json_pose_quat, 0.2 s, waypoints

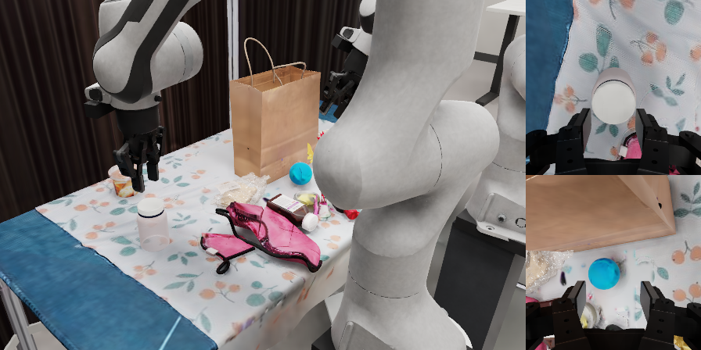R 404 -143 187, 31 35 -89, -13 -91 -40, 48. L 475 350 162, 0 1 -100, 38 -92 -1, 39. Camera -241 750 616, 61 -62 -49, -71 -71 1
{"right": {"position": [0.404, -0.143, 0.187], "rotation": [0.194, -0.966, 0.096, -0.141], "gripper": 0.048}, "left": {"position": [0.475, 0.350, 0.162], "rotation": [0.003, -0.981, -0.194, 0.001], "gripper": 0.039}}

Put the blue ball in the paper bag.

{"right": {"position": [0.402, -0.131, 0.166], "rotation": [0.210, -0.960, 0.099, -0.155]}}
